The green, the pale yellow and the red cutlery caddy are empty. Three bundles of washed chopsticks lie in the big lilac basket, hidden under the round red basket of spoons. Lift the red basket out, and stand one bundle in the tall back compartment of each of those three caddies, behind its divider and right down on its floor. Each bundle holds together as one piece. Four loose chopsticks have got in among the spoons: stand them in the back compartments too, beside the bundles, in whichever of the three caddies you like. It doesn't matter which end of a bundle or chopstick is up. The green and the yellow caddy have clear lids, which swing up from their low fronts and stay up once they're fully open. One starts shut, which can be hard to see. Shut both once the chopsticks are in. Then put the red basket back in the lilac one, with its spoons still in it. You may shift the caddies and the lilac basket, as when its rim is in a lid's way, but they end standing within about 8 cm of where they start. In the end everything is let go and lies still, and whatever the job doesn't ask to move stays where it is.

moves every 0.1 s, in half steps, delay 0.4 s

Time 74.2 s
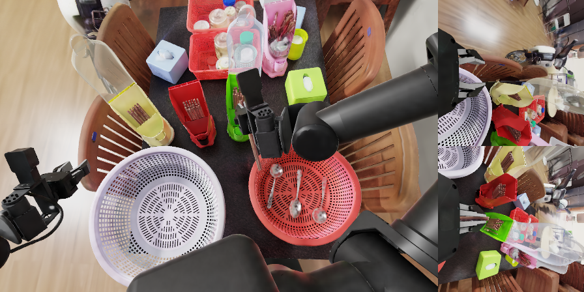C570 R500654332476564572595500532010e585574290 L381661293495570571600500507047e368595176

R462464521540506512491
R477474525536510511491
R493480529533516510491
R512496534527522507491e597724464
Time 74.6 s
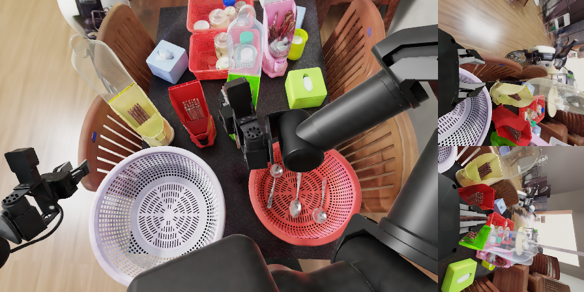C570 R489641336470532590595500532010e575580297 L381661293495570571600500507047e368595176

R541498549527534509491e590744436
R557506563525538506491e550690438
R564512573523538506491e521636449
R551526570514528503491e501574469
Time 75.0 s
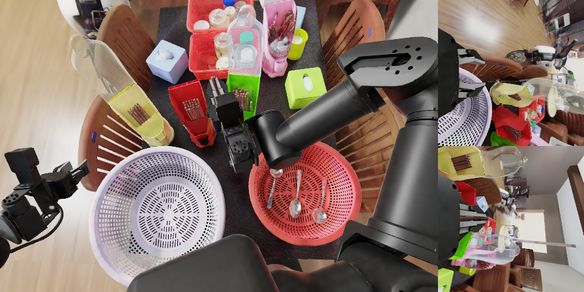C570 R484636340473508596596499527010e571598299 L381661293495570571600500507047e368595176

R523526557508514500491
R507542529506506499491
R501562502
R498586485502502499491e480564472
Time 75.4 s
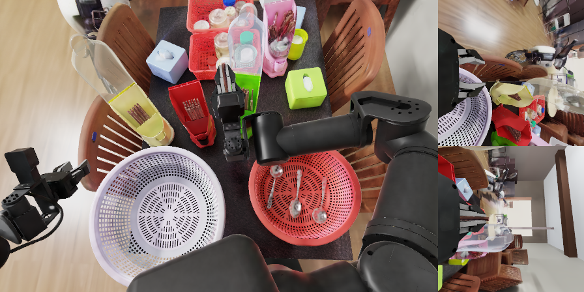C570 R492637352493492599600500507010e579625291 L381661293495570571600500507047e368595176

R499594479506504499491e474576463
R500604473508506500491
R501606471510506500491
R499596479506504499491
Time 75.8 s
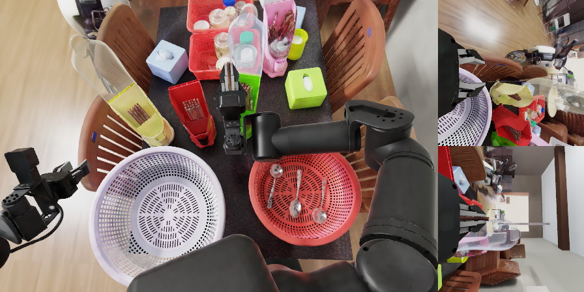C570 R493647355496486599600499504010e575633288 L381661293495570571600500507047e368595176

R501584488505504497491e469562451
R503556495e481552452
R509546498
R504522501
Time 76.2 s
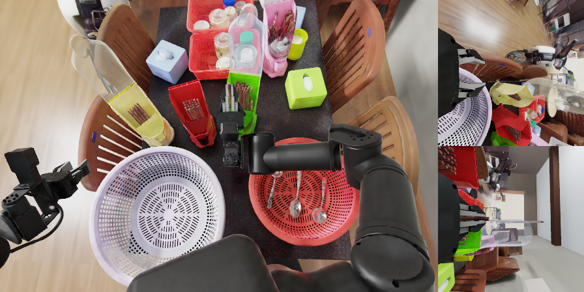C570 R493666350500479598600500500010e569646281 L381661293495570571600500507047e368595176

R500508500
hold
hold
R498500500502498500514
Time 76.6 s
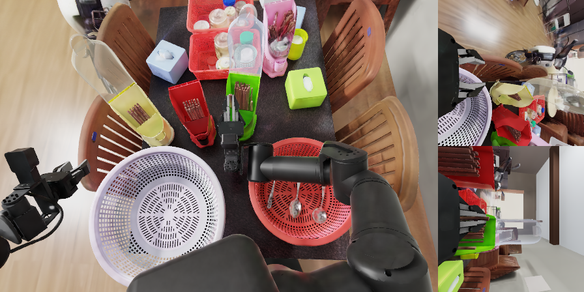C570 R493674350501477597600499499010e565653276 L381661293495570571600500507047e368595176

R498500500502498500510
R500500500500500500507
hold
hold
hold
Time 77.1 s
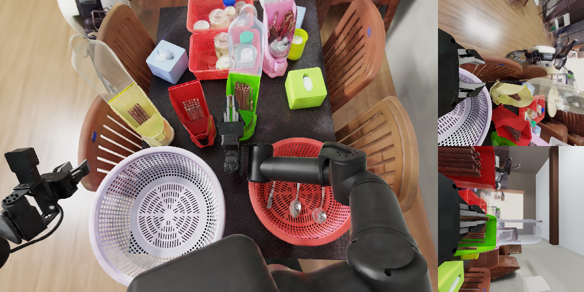C570 R493674350500477597600499500018e564653275 L381661293495570571600500507047e368595176

R500492482
R500484465
R495474443498498501500
R491466428495498503500e535514467
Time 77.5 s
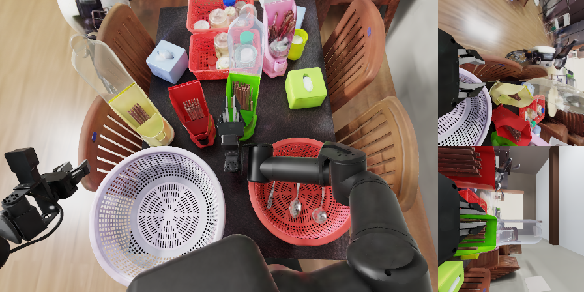C570 R493674349500477597600499500019e565653275 L381661293495570571600500507047e368595176

R461454439484490517509e521520464
R444450461472484528509
R423436477469480534515
R414434481466478537511
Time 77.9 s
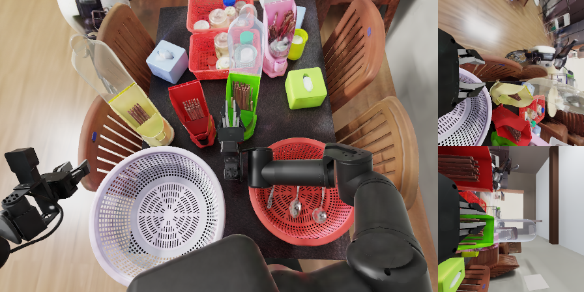C570 R492669339500477597600499500019e568653274 L381661293495570571600500507047e368595176

R409426484466478539517e461518492
R409428486466478539512e451522488
R415432487463480540516
R413432493466478537510
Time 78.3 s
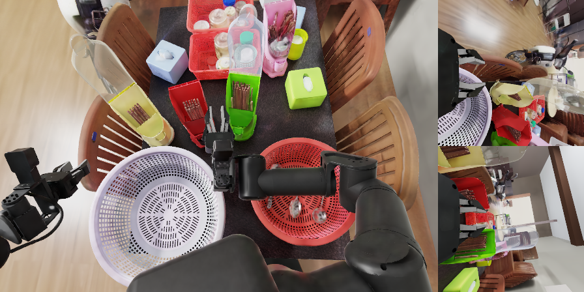C570 R478659333489501599597523510034e567656271 L381661293495570571600500507047e368595176

R411428503466478537512
R413428512466480539508e430492518
R411428526466480539509e431484522
R411434534466480537505
